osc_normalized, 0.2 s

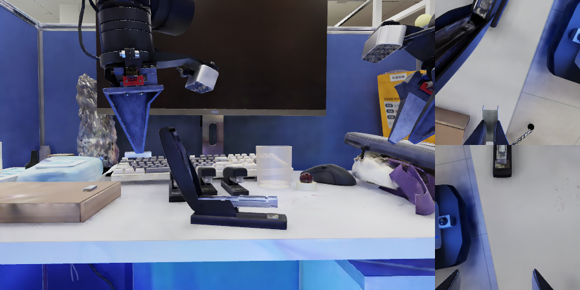R 306 -226 117, 9 56 -82, 98 -18 -2, 55. L 308 93 106, 8 -7 -99, -95 -29 -6, 9. Camera -32 -5 117, 100 1 -4, 1 -100 0

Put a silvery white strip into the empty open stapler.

[0.000, 0.000, 0.000, 0.000, 0.000, 0.000, -0.28, -0.033, -0.298, -0.010, 0.016, -0.008, -0.311, 1.00]
